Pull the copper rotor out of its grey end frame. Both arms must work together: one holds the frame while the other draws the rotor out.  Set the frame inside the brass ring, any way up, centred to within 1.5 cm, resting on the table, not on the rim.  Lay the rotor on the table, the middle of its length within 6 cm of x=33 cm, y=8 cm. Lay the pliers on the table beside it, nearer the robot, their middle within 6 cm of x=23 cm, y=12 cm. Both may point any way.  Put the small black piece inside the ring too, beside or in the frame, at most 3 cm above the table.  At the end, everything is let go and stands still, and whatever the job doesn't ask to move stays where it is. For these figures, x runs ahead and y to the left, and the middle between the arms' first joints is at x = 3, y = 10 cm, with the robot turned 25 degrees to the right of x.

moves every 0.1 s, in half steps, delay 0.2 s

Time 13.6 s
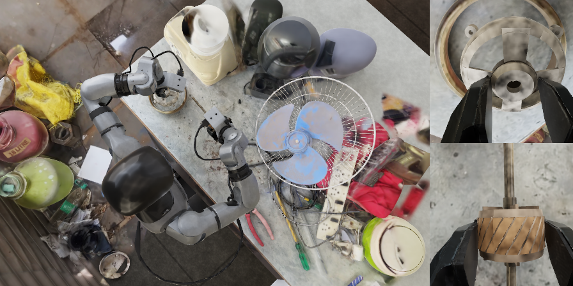C582 R493720300463580548576496565050e518688238 L451717327504600496481497402036e411668310

R514514512496506489490 L499512510504496501490
R512510508501502490490 L504508508
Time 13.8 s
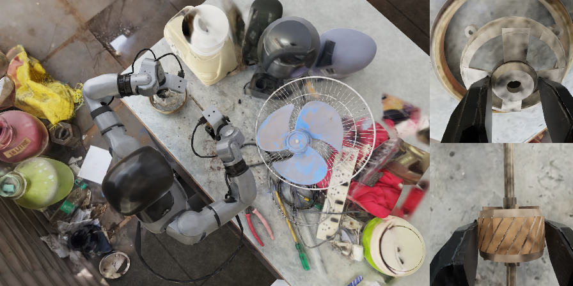C582 R492723301466582545578498562050e516689241 L450720328501600497482497402036e412669311

R510512506502500491490 L502510507
R510514506502500491490 L504510508
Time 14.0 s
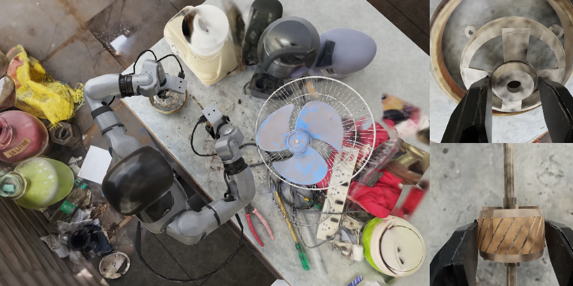C582 R492724301467583545579498562050e516689241 L450721328500600497482497402036e412670311

R508516506502500491490 L506510508
R508514506504500493490 L508508509
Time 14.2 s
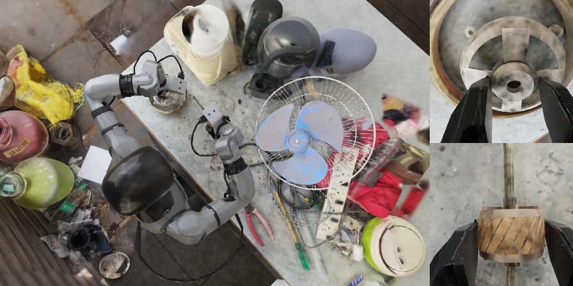C582 R492726301467583544579498561050e515689241 L449723327500600497483497402036e412670311

R508514506504498493490 L508510506
R509508505504498493490 L508502506
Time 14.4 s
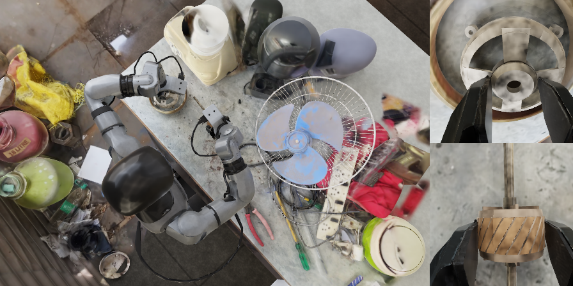C582 R492727302468584545579498561050e515690241 L449724328500600497483497402036e412671311

R508504506504498493490 L506498508
R508500506504498493490 L505496507
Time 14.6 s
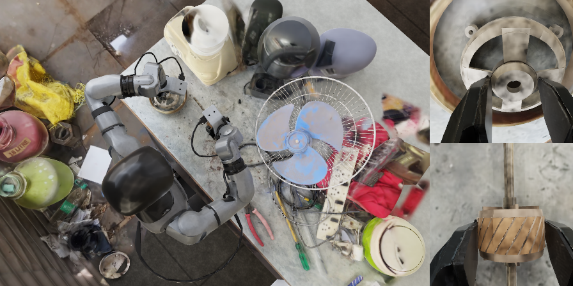C582 R493728302468583545579498561050e515691241 L450726328500600497483497402036e412671311

R509500505502500491490 L506496508
R509500505502500491490 L505496507
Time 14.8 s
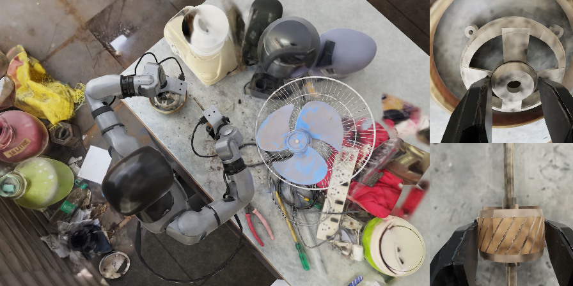C582 R492728302468583545579498561050e515691240 L450726328500600497483497402036e413671311

R509500505502500491490 L505496507
R505498504502498494490 L503496505
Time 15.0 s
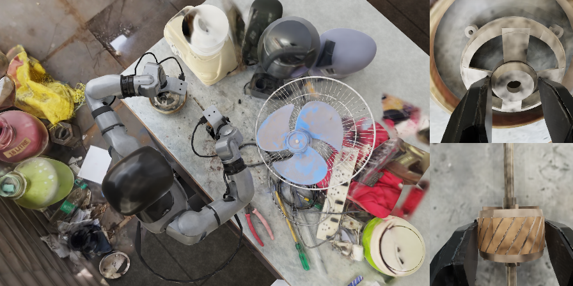C582 R493728302468583545579497561050e515691240 L450726328500600497483497402036e413671311

R502496504 L503496505
R500496503 L502496504
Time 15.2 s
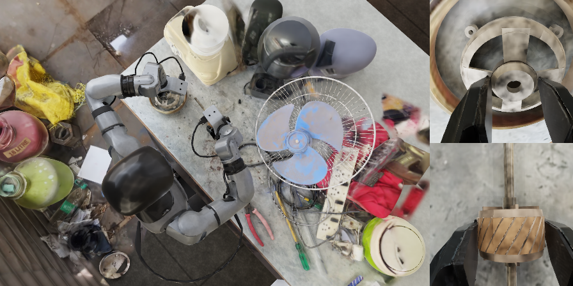C582 R493729302470584545579496561050e515691241 L450726328501600497483497402036e413671311

L500498503
hold
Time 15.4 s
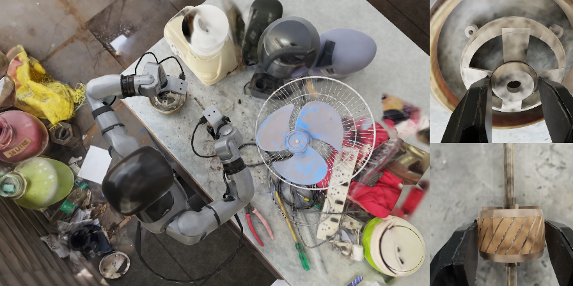C582 R493729302470584545579495561050e515691241 L450726328501600498483498401036e413672311

hold
hold
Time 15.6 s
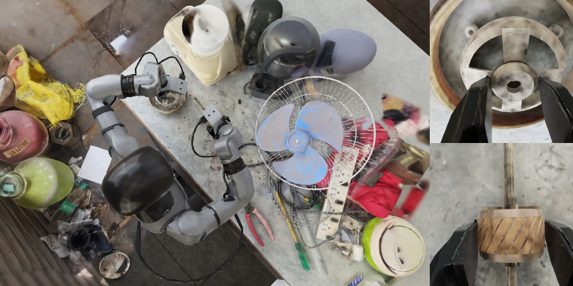C582 R493728302470584545579495562050e515691241 L450725328501600498483498401036e413672311

hold
R503500500500500500521 L500498500500500500515
R502500501500500500521 L500498500500500500515
R503502497497502500515 L499500502499500502512
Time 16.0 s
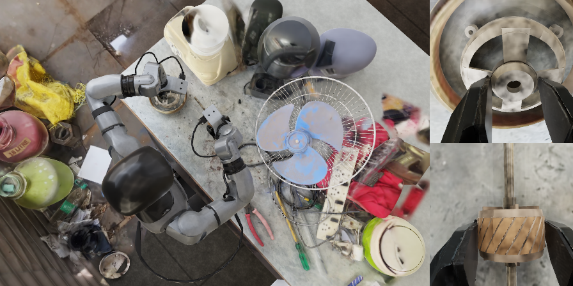C582 R493728302470584546578494562052e515690241 L451725328501600498483498401037e413672311

R502508494
R502508494
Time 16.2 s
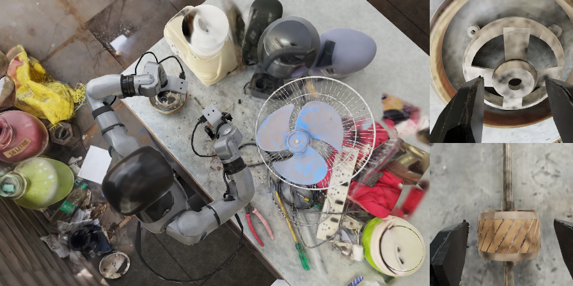C582 R493727303470583547578493562070e515690241 L451725329502600499483499401049e413671311

R500506497 L500502497
R498504499
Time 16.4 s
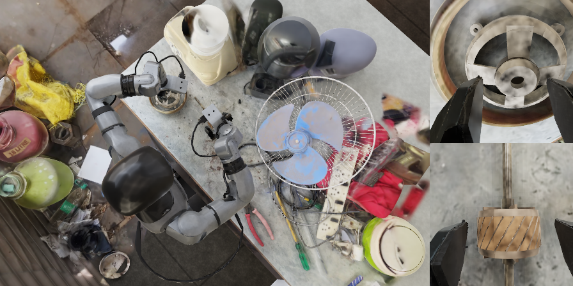C582 R494728303471584546578493562070e515690241 L450725329501600499484499401050e413671311

R502484491500500503500 L501484498
R506464484503500505500 L501464498500502497500
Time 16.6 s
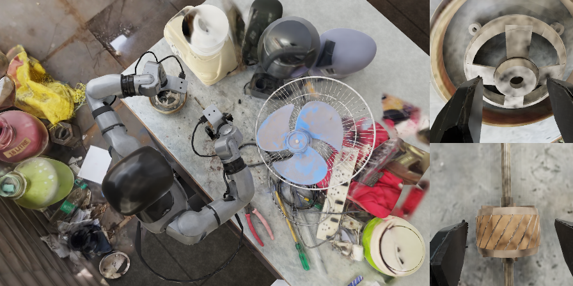C582 R494728303471584546579493561070e515690241 L450725329501600499483499401050e413671311

R515452463506500508500 L526460494496504489500
R520448449511500509500 L549466489493506484500
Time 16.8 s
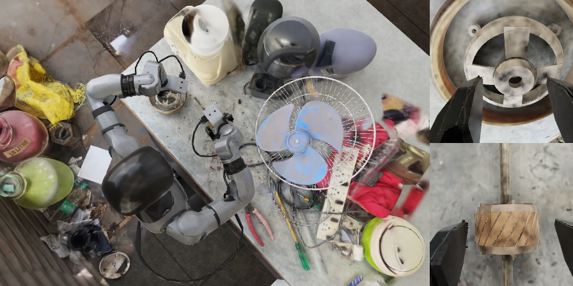C582 R495727302471584546579494561070e516690240 L451723329502600498483499401050e413671311

R516462456509500508500 L553478487493506484500
R510476451508498509500 L555484491496502486500
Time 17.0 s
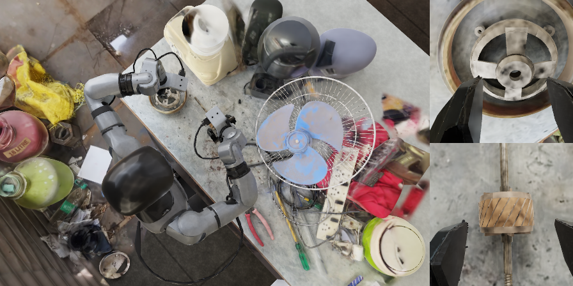C582 R497723299470582548580494560070e518689237 L453720328505600498482498402050e413670311

R519488440505500507500 L559490490496502486500
R527494428503502505500 L568490487495502485500
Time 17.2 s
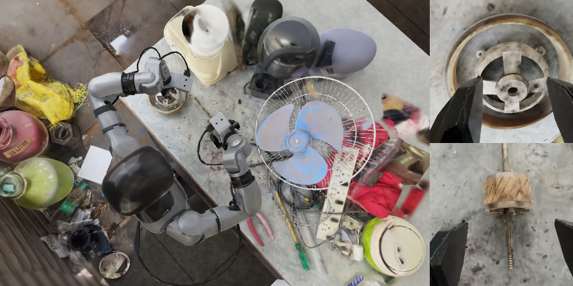C582 R498720294468580550580495560070e520689231 L458718328509599496480498402050e416671312

R523492430505500504500 L566492490497500485500
R521492432505498504500 L569494490497498485500
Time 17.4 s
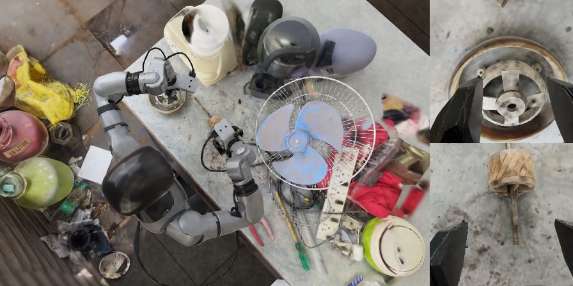C582 R502720286468580551581496558070e522689223 L465717326514599493478496403050e420672314

R527494431506500502500 L569496490496498486500
R523492433506498502505 L570494494496498486493
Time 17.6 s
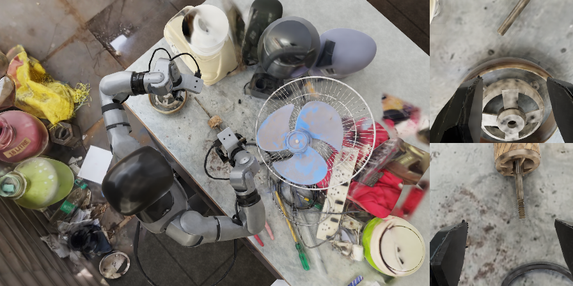C582 R504720281467579551582497558070e522689217 L469717325517598492477496403050e423673315

R526494430504500501505 L570494494496498486493
R526490433 L569496496499498486495
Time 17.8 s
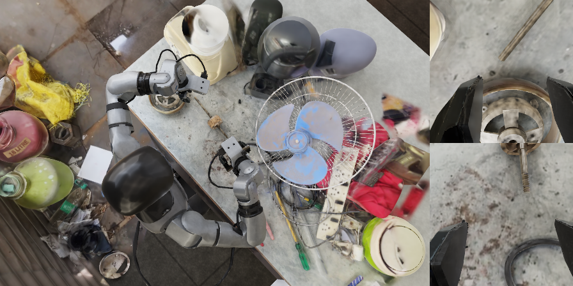C582 R508720273467579552582497557072e522688207 L477717323521597490477496403048e428675316

R526490433504500501500 L571496500502496486495
R529488432 L574496500502498486495e548500496
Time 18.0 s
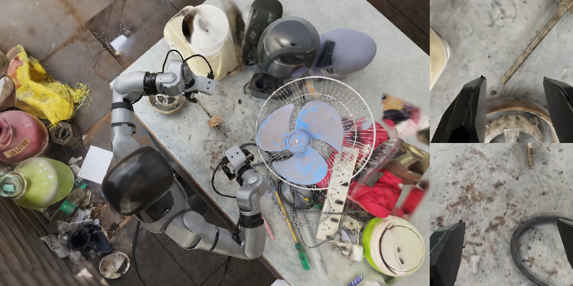C582 R510721266467579552583498556074e520686200 L483718323525596489477495403044e433676316

R530488434504500501500 L572494498499498486500e548498493
R532486435506500500506 L569498496498498487500
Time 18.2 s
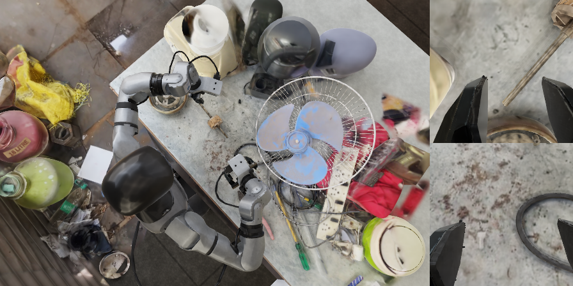C582 R512721261467579552583498556074e518684194 L488718322528596490477496403041e436677316

R532484435506502500506 L569504496498498487500
R533484433 L571498500499498486500
